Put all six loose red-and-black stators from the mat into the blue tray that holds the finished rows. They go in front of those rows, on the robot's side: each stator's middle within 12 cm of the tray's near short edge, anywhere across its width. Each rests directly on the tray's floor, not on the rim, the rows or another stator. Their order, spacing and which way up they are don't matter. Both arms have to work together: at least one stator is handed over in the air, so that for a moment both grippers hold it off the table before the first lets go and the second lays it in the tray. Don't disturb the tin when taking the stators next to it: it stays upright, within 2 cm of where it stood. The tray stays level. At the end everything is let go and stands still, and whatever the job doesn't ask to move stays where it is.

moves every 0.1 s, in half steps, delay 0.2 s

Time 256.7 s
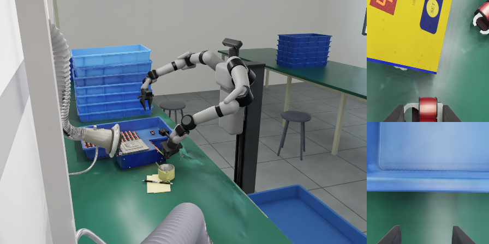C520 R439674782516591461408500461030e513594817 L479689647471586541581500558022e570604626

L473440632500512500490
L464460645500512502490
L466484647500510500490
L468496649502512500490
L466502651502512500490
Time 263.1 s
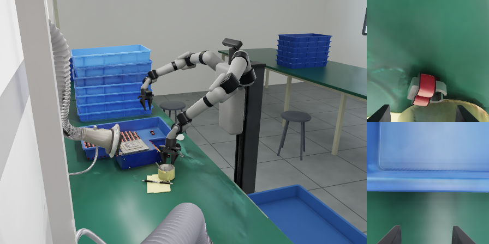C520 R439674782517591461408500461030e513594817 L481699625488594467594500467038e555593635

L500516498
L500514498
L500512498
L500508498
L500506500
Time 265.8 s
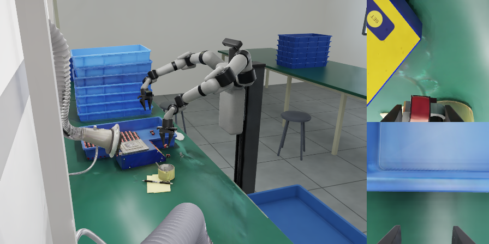C520 R439674782516591461408500461030e513594817 L476679657495596471600502492024e547586642

L465488653508478499490
L462506651508476499490
L470534646508474495490
L474550650510476495490
L474556650510476497490
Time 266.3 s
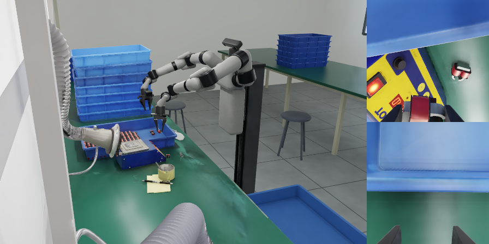C520 R439674782516591461408500461030e513594817 L466676692500597475599504514024e530594661

L474556650510476497490
L476562638508478497490
L479566626508480499490
L490562585506486500490
L500556552506492498490
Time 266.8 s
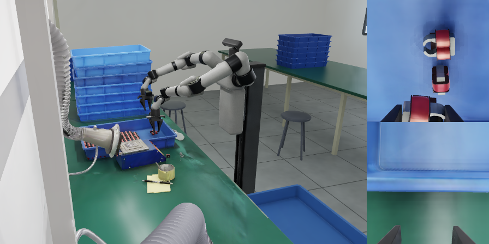C520 R439674782516591461408500461030e513594817 L458692722505598481593502536024e520608689

L502542524
L502532506
L502516504
L500504504e502508496
L498498504e500506494
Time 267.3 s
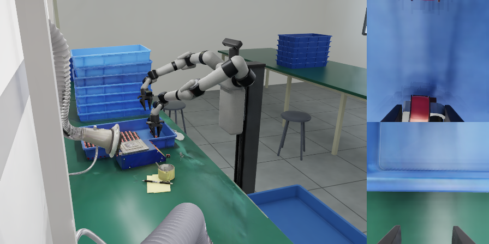C520 R439674782516591461408500461030e513594817 L459701728507598483592500539024e520614702

L504498506
L506502500
L504502500
hold
hold
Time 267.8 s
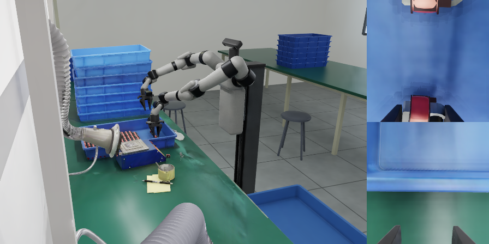C520 R439674782516591461408500461030e513594817 L458701729506598483592501538024e520615702

hold
hold
hold
R500500500500500500505 L500500498500500500514
R498500500500500500505 L500498498500500500512
L500498500500500500509
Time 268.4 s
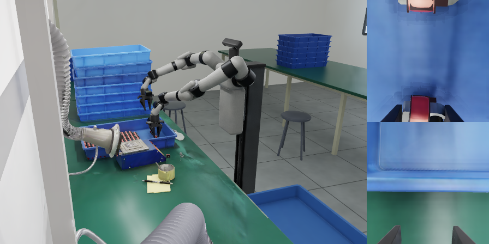C520 R439674782516591461408500462033e513594817 L458701729506598484592500539030e520615702

hold
L500490502
L498480504
L500464498
L503452492500500502500e495488456
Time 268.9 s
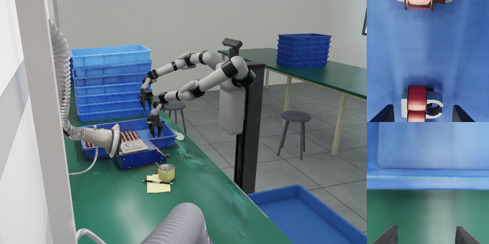C520 R439674782516591461408500462034e513594817 L458700729507598484592500539034e520615699

L517438455506500506500e498486390
L528432418511500507500
R510502477502494504500 L541438371513498509500
R519502457507490508500 L542446349511494509500
R534504417511482513500 L552460348513494507500
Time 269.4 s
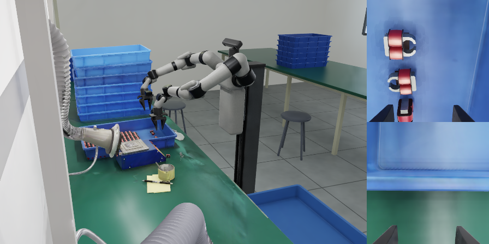C520 R440673781517591462408500460034e513593817 L465684721503600494593499537034e524611677

R541502395513476519500 L554466356515496509500
R545496377516472523500 L556474360515498509500
R545496373516472523500 L564488359515498507500
R549498366514472523500 L566498359517498507500
R550500362514470523500 L564500359517498507500
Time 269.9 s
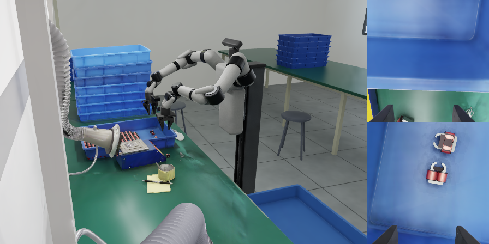C520 R451675756511597477419495441034e513591815 L478675688496600508592501539034e546608640

R550500362514470523500 L568506359514498505500e646456434
R550498360514470521500 L571504365516498505500e637438454
R556500360516470521500 L569500365517498507500
R556500360516468521500 L568498361515496507500
R558502358516468521500 L571502369514498505500
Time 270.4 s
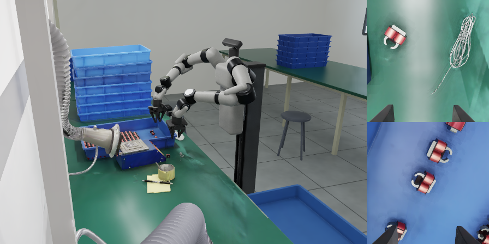C520 R465677719495600492440491420034e503599801 L494673653489596526592501538034e580597624

R554502358514468521500 L565502367515496507500
R556508358514468521500 L554500386512496505500
R556510360516468521500 L546498407510496505500
R556516362516470521500 L530496442508500503500
R553520364514470521500 L521498462506500502500
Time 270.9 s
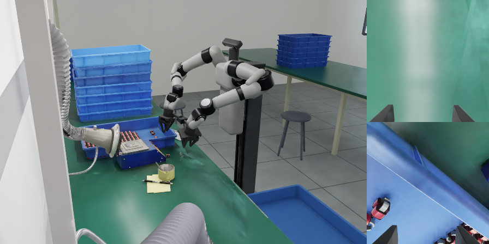C520 R478680686478598503465495406034e495606773 L508672625483592536592501540034e594585624

R540534389511474517500e513498369 L509498483
R528542414509478513500e519498392 L504500496
R507538451503488508500
R497534480498496504500
R496526498
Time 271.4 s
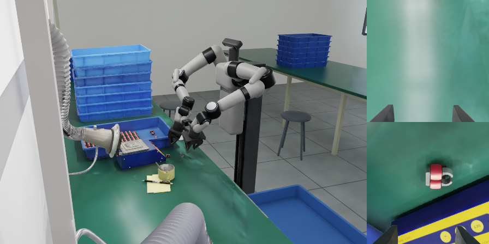C520 R484687665467594507480500402034e495609749 L509672622483591538592500540034e595584625

R500516502
R500504500
hold
hold
R496518500
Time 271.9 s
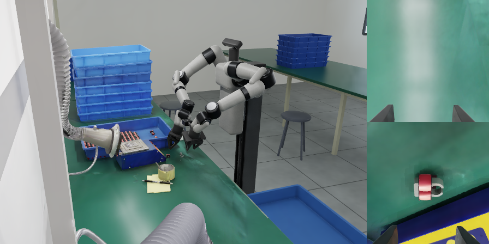C520 R483690666467594507479500402034e496611747 L509672622483591538592501540034e595584625

R494536502
R492548505
R496546502
R496536500
R496532500
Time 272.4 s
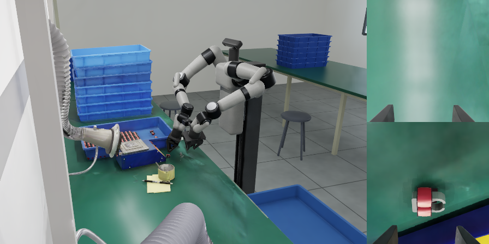C520 R481697666466594507480500402034e497614746 L509672622483591538592501540034e595584625

R496524500
R496520500
R498516498
R498514498
R500508500
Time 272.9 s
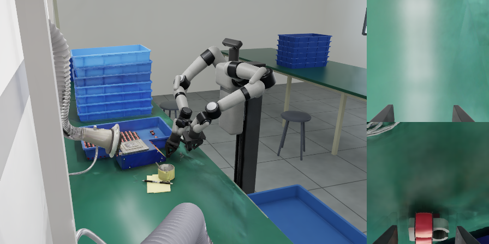C520 R479703666466594507480500402034e498617746 L509672622483591538592501540034e595584625

R502504500
hold
hold
R502502498500500500480
R502504498500500500480
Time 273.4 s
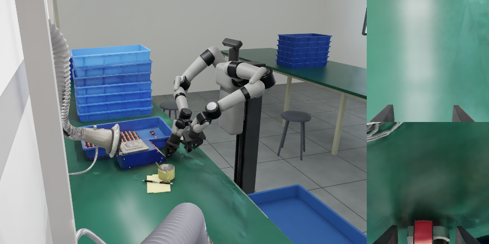C520 R479704666466594507480500402030e498618745 L509672622483591538592501540034e595584625

R502504498500500500489
R500504500500500500493
R500504502500500500493
R500504502500500500493
R504496502
R508488501
R512470501
R510454501
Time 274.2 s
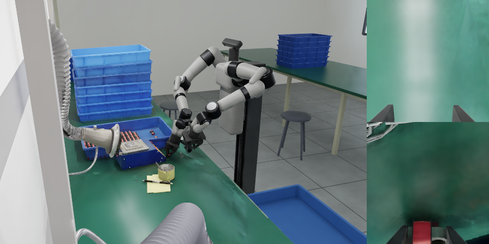C520 R481703665466594505482499402022e498617745 L509672622483591538592501540034e595584625

R507420516502514500490
R510398527502524500490
R488392561502528502490
R466396587500532502490e480404562
R442420620502534502490e486402583
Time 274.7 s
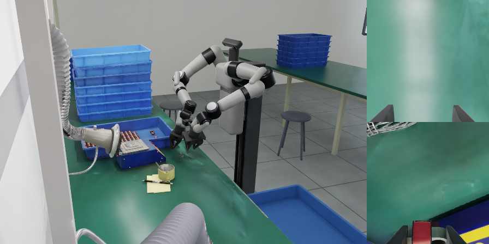C520 R486685669467594508473499404022e496608751 L509672622483591538592501540034e595584625

R429434627502532504490
R433448631502532502490
R435452629500534500490
R433454627498534502490e523434593
R431458627498532504490e530436588
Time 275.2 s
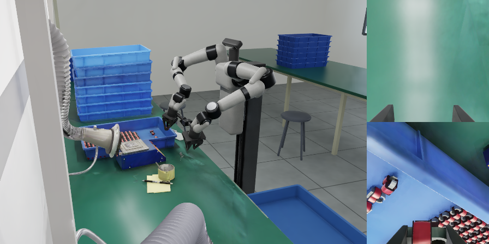C520 R474672700472594518449502414022e495591772 L509672622483591538592501540034e595584625

R433470633500532504490
R439486635502532500490
R441494632500530500490
R439498631498530500490
R441518626498530500490
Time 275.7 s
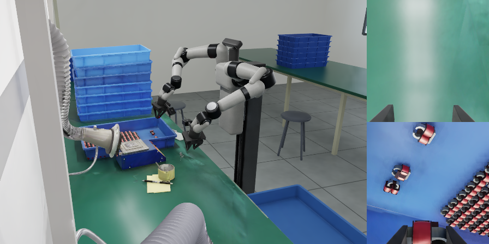C520 R459667731476594525429501429022e501582791 L509672622483591538592501540034e595584625

R445540624500532500490
R463580597500530498490
R471606572500530498490
R487616541498526498490
R495610516498524498490
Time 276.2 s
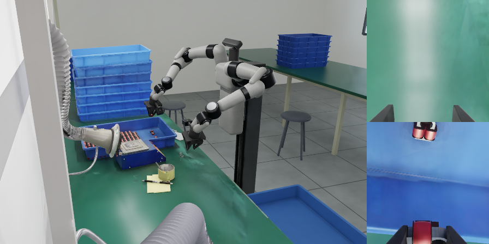C520 R446680759482593531414500449022e505587800 L509672622483591538592501540034e595584625

R498582502498518500490
R496558498498512500490
R494534500498506500490
R490518499
R492506497
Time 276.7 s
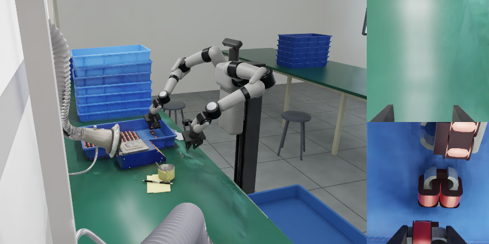C520 R446701763487594533408501460022e501600797 L509672622483591538592501540034e595584625

R494500494
R492494495
R492492495
R492492497
R494494496
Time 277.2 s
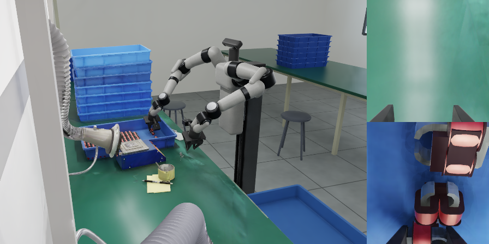C520 R446702763487594532408501460022e500602797 L509672622483591538592501540034e595584625

R496496498
hold
hold
hold
R500500500500500500514
R500500500500500500512
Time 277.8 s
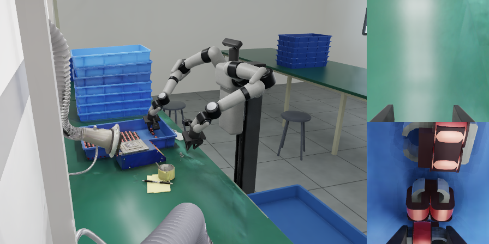C520 R446702762487594532408501460022e500602797 L509672622483591538592501540034e595584625

R500500500500500500509
hold
R502490498
R502482494
R504466496
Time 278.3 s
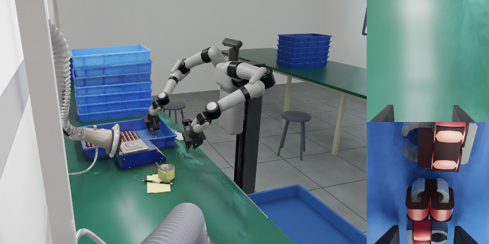C520 R445702762487594532408500460033e501601797 L509672622483591538592501540034e595584625

R506454500
R502428524
R501410544
R496412560
R494424561
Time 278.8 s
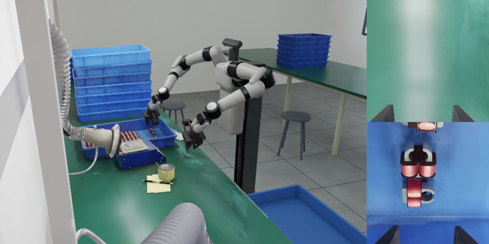C520 R444687762485594530408499460033e503594800 L509672622483591538592501540034e595584625

R501452548
R505468536
R507486518
R508496505
R510502501
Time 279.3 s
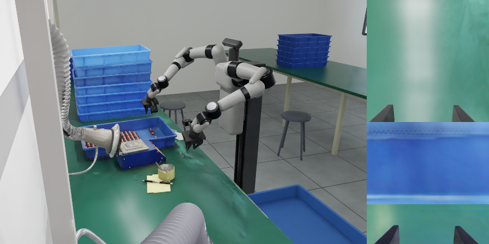C520 R442675772485594531408498461033e508584806 L509672622483591538592501540034e595584625

R510502501
R506500502
hold
hold
hold
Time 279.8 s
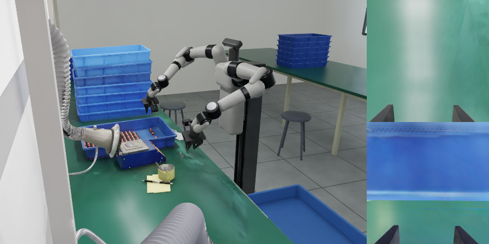C520 R443675772486594531408499461033e509583806 L509672622483591538592501540034e595584625

hold
hold
hold
hold
hold
